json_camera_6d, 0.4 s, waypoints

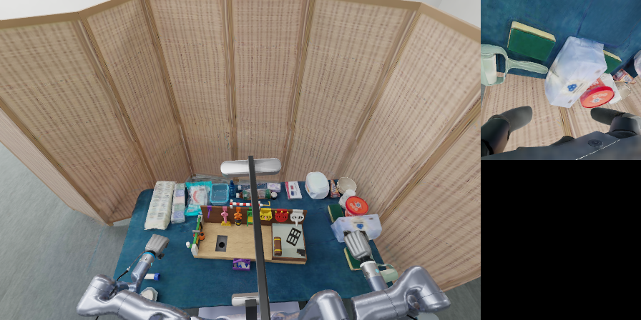R 516 359 1021, 40 25 88, -50 -75 44, 63, tips -15 87 132, -23 144 135, -28 81 85, -45 82 78, -63 85 72. L -391 466 1181, 12 65 75, 18 -76 63, 27, tips -5 92 120, 14 121 146, 16 84 79, 34 90 74, 51 88 66. Camera 1252, -2 -69 -73
{"right": {"position": [0.516, 0.359, 1.021], "rotation": [-0.769, 0.614, 0.178, -0.497, -0.749, 0.438], "gripper": 0.063, "thumb": [-0.015, 0.087, 0.132], "index": [-0.023, 0.144, 0.135], "middle": [-0.028, 0.081, 0.085], "ring": [-0.045, 0.082, 0.078], "little": [-0.063, 0.085, 0.072]}, "left": {"position": [-0.391, 0.466, 1.181], "rotation": [-0.977, -0.063, 0.204, 0.179, -0.759, 0.626], "gripper": 0.027, "thumb": [-0.005, 0.092, 0.120], "index": [0.014, 0.121, 0.146], "middle": [0.016, 0.084, 0.079], "ring": [0.034, 0.090, 0.074], "little": [0.051, 0.088, 0.066]}}

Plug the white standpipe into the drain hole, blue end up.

{"right": {"position": [0.516, 0.359, 1.021], "rotation": [-0.768, 0.615, 0.178, -0.497, -0.748, 0.439], "gripper": 0.068, "thumb": [-0.015, 0.088, 0.131], "index": [-0.023, 0.144, 0.135], "middle": [-0.028, 0.082, 0.085], "ring": [-0.045, 0.082, 0.078], "little": [-0.063, 0.085, 0.073]}, "left": {"position": [-0.397, 0.504, 1.153], "rotation": [-0.963, -0.257, -0.084, 0.147, -0.759, 0.635], "gripper": 0.046, "thumb": [-0.004, 0.090, 0.124], "index": [0.014, 0.126, 0.148], "middle": [0.016, 0.084, 0.079], "ring": [0.034, 0.090, 0.074], "little": [0.051, 0.088, 0.066]}}
